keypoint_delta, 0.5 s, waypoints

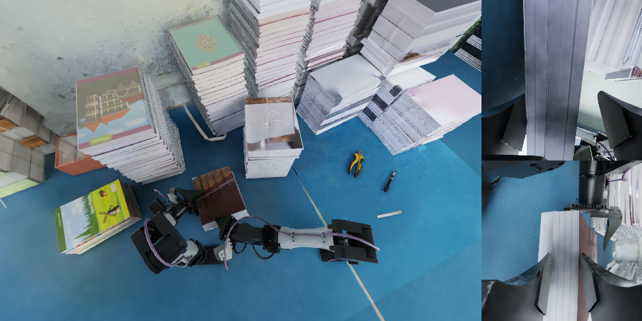R -108 810 118, -91 38 14, -25 -80 54, 38. L -193 855 246, 60 26 75, 0 -94 33, 86. Camera 921, -2 89 45, 100 2 0

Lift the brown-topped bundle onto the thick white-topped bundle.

R499499500491468522510528481 L502505500498502505499508495
